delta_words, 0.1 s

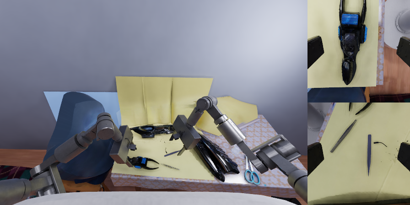R 122 703 421, -32 94 -12, -35 0 94, 94. L -126 717 367, 27 96 -3, -10 0 -99, 94. Base. Camera 841, -1 65 76, 100 1 0

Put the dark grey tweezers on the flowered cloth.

R tipaway 0 L tipaway 0 B507503500
